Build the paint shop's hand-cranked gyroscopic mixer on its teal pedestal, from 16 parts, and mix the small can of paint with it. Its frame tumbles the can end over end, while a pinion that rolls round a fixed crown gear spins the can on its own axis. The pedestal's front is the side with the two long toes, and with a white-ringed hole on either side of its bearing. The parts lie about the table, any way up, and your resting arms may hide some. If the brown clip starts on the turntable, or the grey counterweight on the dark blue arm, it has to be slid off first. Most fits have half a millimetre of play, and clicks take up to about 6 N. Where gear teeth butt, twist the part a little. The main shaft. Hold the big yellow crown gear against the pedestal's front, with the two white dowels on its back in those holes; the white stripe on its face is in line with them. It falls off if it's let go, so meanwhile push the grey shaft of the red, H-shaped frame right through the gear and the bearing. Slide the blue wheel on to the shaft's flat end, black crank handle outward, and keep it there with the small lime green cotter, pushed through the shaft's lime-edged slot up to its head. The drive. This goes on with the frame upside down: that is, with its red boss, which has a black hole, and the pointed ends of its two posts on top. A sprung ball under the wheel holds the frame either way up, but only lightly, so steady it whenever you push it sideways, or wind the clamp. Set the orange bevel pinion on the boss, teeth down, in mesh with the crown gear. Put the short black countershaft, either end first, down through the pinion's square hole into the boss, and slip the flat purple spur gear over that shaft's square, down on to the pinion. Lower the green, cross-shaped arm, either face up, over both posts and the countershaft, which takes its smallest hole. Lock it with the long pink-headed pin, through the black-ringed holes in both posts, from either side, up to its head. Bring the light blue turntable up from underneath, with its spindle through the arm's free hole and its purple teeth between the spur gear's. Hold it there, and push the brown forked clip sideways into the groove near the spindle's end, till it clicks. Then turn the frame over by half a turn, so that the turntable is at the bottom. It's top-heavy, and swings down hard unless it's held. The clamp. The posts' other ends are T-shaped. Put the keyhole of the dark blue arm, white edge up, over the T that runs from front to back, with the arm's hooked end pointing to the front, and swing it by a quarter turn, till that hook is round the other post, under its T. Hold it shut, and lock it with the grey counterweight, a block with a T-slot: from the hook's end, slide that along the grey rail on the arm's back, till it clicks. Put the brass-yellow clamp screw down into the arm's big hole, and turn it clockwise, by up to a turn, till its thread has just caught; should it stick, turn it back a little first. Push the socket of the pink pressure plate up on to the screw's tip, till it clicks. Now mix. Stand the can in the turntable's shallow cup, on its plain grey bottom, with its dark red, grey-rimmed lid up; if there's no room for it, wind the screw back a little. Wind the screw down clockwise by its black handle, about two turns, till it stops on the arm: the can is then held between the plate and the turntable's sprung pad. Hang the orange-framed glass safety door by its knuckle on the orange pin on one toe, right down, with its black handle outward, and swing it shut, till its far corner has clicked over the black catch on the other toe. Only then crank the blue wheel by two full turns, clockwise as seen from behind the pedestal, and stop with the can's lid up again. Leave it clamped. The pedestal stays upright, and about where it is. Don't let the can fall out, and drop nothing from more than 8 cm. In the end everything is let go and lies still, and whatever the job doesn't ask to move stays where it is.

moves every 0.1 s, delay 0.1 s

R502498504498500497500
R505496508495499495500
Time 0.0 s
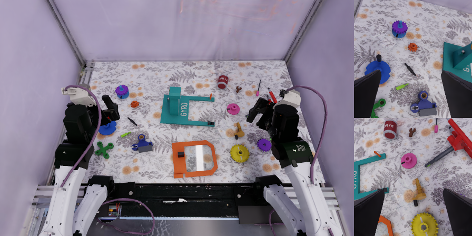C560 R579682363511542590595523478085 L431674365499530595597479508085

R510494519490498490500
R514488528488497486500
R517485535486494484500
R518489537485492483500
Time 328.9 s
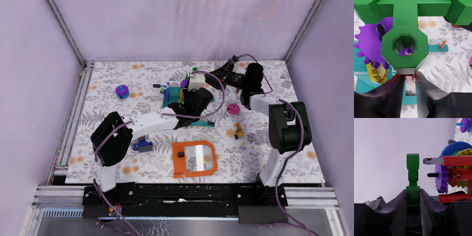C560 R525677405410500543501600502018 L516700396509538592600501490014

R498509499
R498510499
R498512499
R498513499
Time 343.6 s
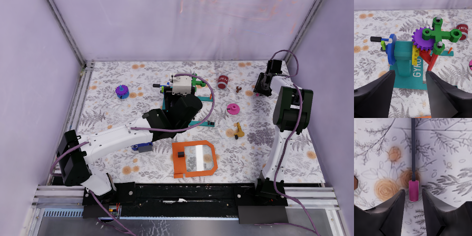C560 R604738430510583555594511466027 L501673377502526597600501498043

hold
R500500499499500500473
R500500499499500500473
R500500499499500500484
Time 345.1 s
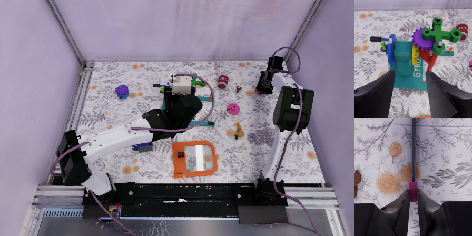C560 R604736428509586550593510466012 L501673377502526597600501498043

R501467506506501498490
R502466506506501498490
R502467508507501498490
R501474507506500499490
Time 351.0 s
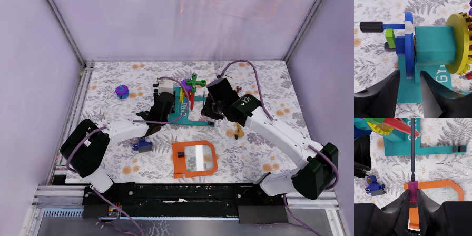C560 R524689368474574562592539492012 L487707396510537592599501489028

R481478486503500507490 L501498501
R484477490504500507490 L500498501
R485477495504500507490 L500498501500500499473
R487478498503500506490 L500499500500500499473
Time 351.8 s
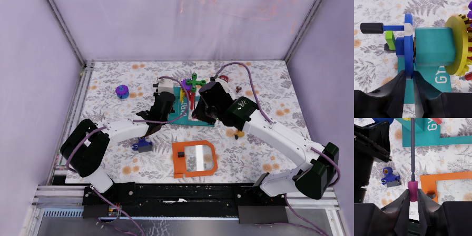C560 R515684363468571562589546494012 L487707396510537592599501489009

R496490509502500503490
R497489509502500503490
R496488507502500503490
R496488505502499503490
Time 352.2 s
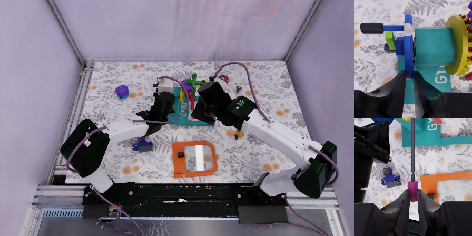C560 R515684365468572562589545493012 L487707396510537592599501489009

R496489504502499503490
R497490503502499503490
R497491503502499503490
R497491503502499503490
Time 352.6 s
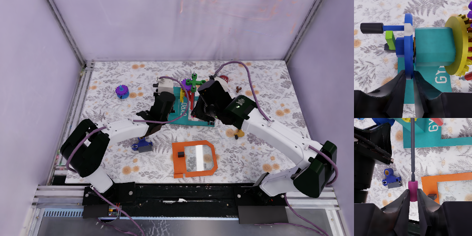C560 R515684365468571562588546493012 L487707396510537592599501489009

R497492502
R497494502
R498496501
R499497501
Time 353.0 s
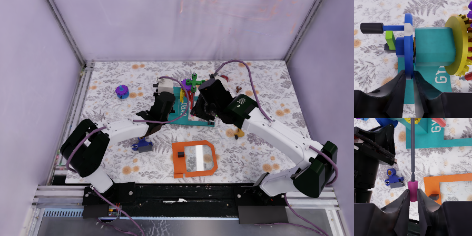C560 R514682365466570563588548494012 L487707396510537592599501489009

R500498500
hold
hold
hold
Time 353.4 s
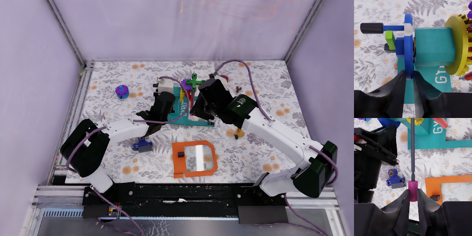C560 R514682366466569563587548495012 L487707396510537592599501489009

hold
hold
R501500500
R501500500499500499490
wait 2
R501501500
hold
R501502499
R501503499
R501503499
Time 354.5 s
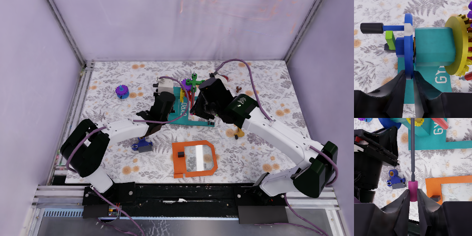C560 R514681366466569563587548495012 L487707396510537592599501489009

R501503499
R500503499
R500502500
hold
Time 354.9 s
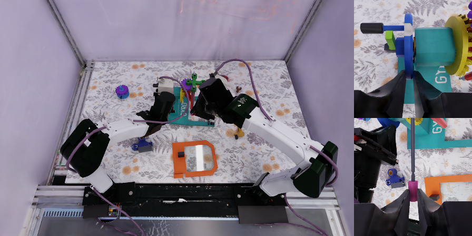C560 R514681365466570563588548494012 L487707396510537592599501489009

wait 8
R499500501
R499500502
R499500503
R499500504
R500499504
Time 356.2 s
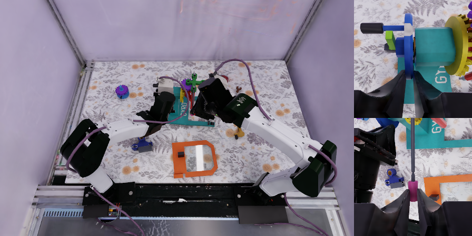C560 R514682366466571562588547494012 L487707396510537592599501489009

R500498504
R499498504
R499498504
R499499504
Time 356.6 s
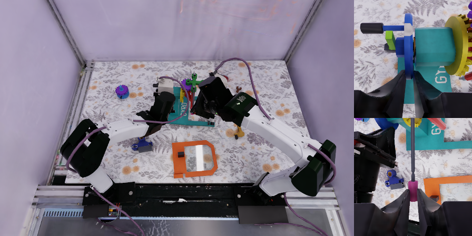C560 R514682367467571562588547494012 L487707396510537592599501489009

R499500504
R499499505
R499499505
R499499506
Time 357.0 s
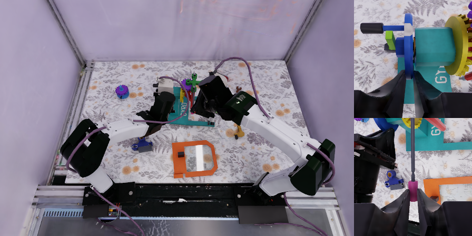C560 R514682368467571562588547494012 L487707396510537592599501489009

R499499505
R499499504
R499499503
R499499503
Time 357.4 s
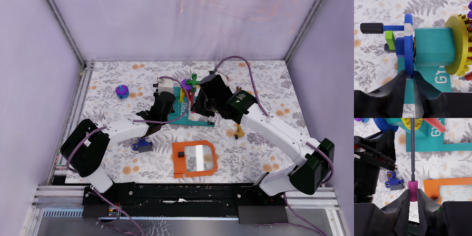C560 R514682369466571562588547494012 L487707396510537592599501489009

R499499503
R499499502
R499499502
hold
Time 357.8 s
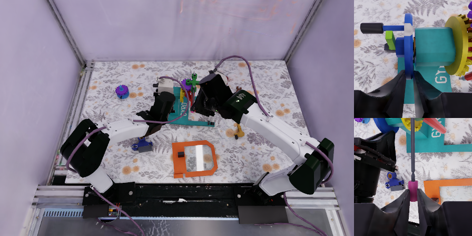C560 R514682369466571562588547494012 L487707396510537592599501489009

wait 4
R500500502
R500499503500500499490
R500499505
R500499506
R501500506
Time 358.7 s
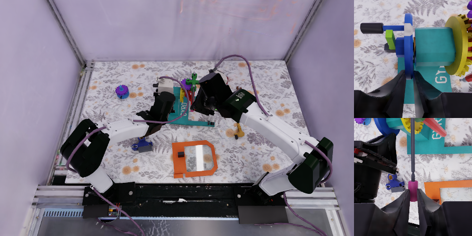C560 R514682371467570563588547494012 L487707396510537592599501489009

R501501508
R501500510
R502500514
R502500516
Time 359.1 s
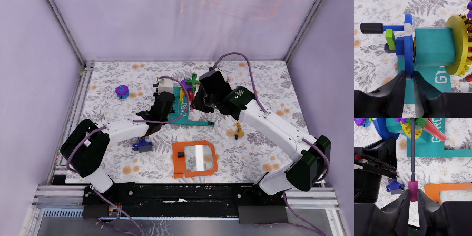C560 R514682374467571563588547494012 L487707396510537592599501489009

R502500517
R501500516
R501501513
R501501511
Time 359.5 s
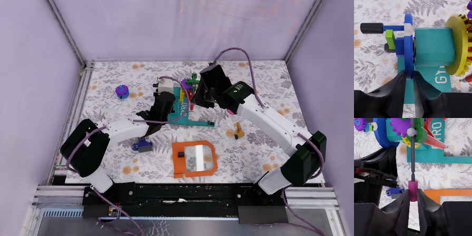C560 R515682379467571562588547494012 L487707396510537592599501489009

R501500510
R501500510
R501500507
R501501506
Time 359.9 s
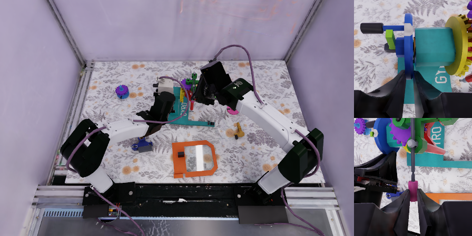C560 R515681381467571562588547494012 L487707396510537592599501489009

R501501505
R500501505
R500500504
R500501502
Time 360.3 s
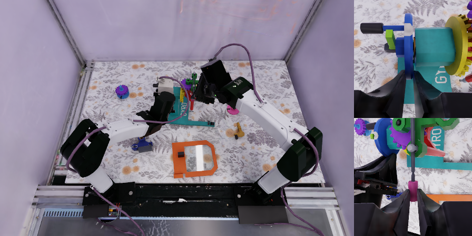C560 R515681382467571562588547494012 L487707396510537592599501489009

hold
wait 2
R502498504497501500490
R503495507495502500490
R502496506495502500490
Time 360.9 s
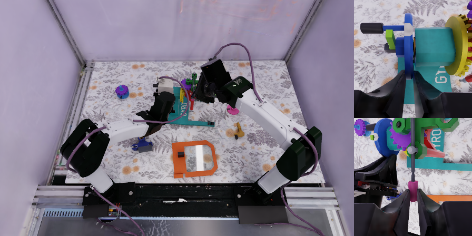C560 R515681384467571562588547493012 L487707396510537592599501489009

R501497500496501500490
R500498494
R498498493
R498497493
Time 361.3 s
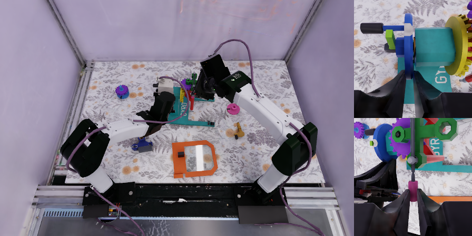C560 R515681386468573560588546491012 L487707396510537592599501489009

R497497492
R497496493
R498496493
R499495494
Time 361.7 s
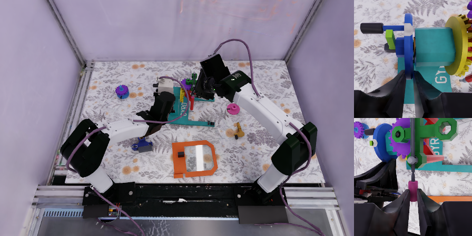C560 R515681386468573560589546491012 L487707396510537592599501489009

R500495494
R501494494
R502494495
R501495494
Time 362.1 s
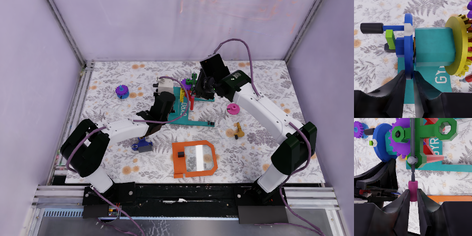C560 R515681386468574560589545491012 L487707396510537592599501489009

R500496494
R499497493
R499497493
R499496493
R500497494
R500497494
R500497494
R500497494
R501497495
R502497495
R502497496
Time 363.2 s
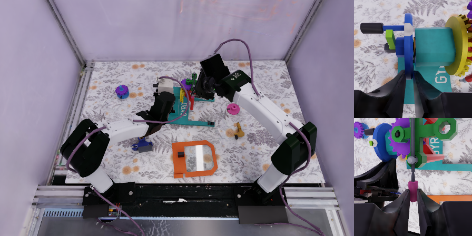C560 R515681386468574560588546490012 L487707396510537592599501489009

R502497496
R502497496
R502497497
R502497497
R501497497
R501498497
R501498497
R501498498
R501498498
R501498498
R501498498
R501498498
R501498498
R501499501
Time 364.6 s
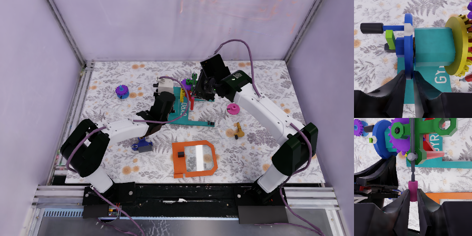C560 R516680383468575558588546490012 L487707396510537592599501489009

R500501506
R500501505
R499501503503501500490
R498502501503501500490
R498503502505501499490
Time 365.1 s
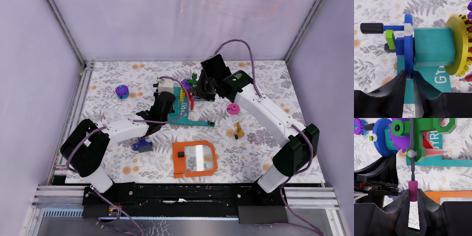C560 R516680383468574559588546490012 L487707396510537592599501489009

R498503504506502499490
R499503506506502500490
R500502508505502500490
R500501510504502500490
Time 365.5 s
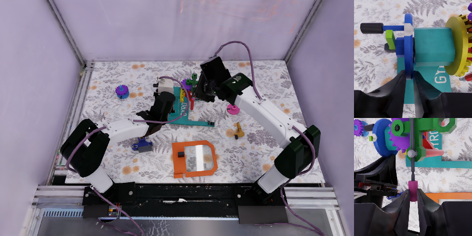C560 R516681383468573561588546491012 L487707396510537592599501489009

R501502511503502500490
R501502512503502500490
R500502512503501500490
R499501512503501500490
R499502513503501500490
R499502514503501500490
R499502516503501500490
R499502515503501500490
R499502515
R499502515503501500490
R499502515
R499502515
R499502515
R499502513
